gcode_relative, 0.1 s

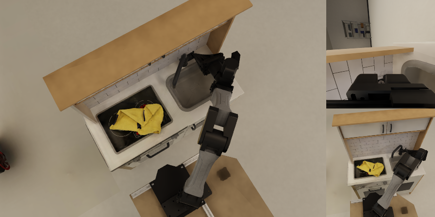R 484 -336 67, 94 -10 -33, -33 4 -94, 0. Camera 131 33 1182, 20 -12 -97, -51 -86 0

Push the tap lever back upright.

G91 G1 X-3.0 Y0.6 Z0.2
